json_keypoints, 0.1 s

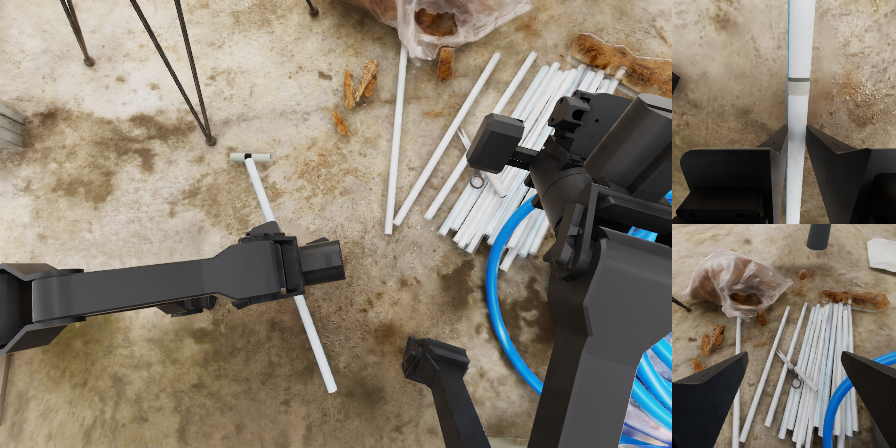R 353 -232 298, 78 0 -63, 0 -100 0, 86. L 84 63 68, 0 1 -100, 62 -79 0, 13. Camera 100 -32 707, 16 6 -99, 28 -96 -1
{"right": {"points": [260.0, -231.5, 373.3, 353.2, -178.6, 297.7, 353.2, -284.6, 297.9]}, "left": {"points": [83.0, 62.1, 188.2, 93.6, 50.1, 68.2, 73.5, 75.8, 68.2]}}

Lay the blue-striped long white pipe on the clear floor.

{"right": {"points": [260.0, -231.5, 373.4, 353.2, -178.6, 297.8, 353.2, -284.6, 297.9]}, "left": {"points": [61.2, 43.6, 182.7, 65.7, 34.9, 62.7, 58.3, 53.5, 62.7]}}
